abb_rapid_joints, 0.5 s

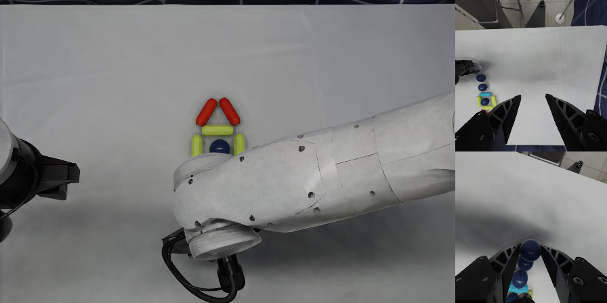R joints 7 -77 -35 -110 -11 -7 55, 269 17 44, 0 0 -100, -26 96 0, 34. L joints -26 -17 28 -126 3 -39 -80, 306 238 196, 0 0 -100, 0 100 0, 45. Camera 148 -4 847, 31 1 -95, 0 -100 -1
T_ROB_R: MoveAbsJ [6.8,-76.7,-35.0,-109.8,-11.1,-7.4,54.9], vmax, fine, tool0;
T_ROB_R: g_MoveTo 34.1;
T_ROB_L: MoveAbsJ [-25.5,-16.8,27.7,-125.6,3.5,-39.5,-80.2], vmax, fine, tool0;
T_ROB_L: g_MoveTo 44.6;

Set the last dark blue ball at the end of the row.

T_ROB_R: MoveAbsJ [4.8,-77.6,-36.3,-108.3,-12.7,-6.8,53.8], vmax, fine, tool0;
T_ROB_R: g_MoveTo 23.1;
T_ROB_L: g_MoveTo 44.0;
